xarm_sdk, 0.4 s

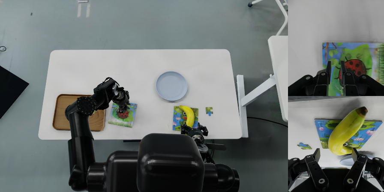R 283 -235 63, 67 -3 -74, 3 100 0, 73. L 382 135 47, -3 -26 -96, -99 16 -2, 21. Camera 20 29 1296, 32 1 -95, 3 -100 0
right.set_servo_cartesian([283.4, -234.7, 62.5, -179.6, 42.0, 178.2])
right.set_gripper_position(703)
left.set_servo_cartesian([381.9, 134.8, 46.7, -179.1, -15.2, -99.2])
left.set_gripper_position(203)

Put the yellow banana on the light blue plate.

right.set_servo_cartesian([287.1, -234.5, 57.2, -179.7, 42.1, 178.2])
right.set_gripper_position(700)
left.set_servo_cartesian([379.2, 132.7, 42.1, -179.7, -14.7, -99.2])
left.set_gripper_position(193)
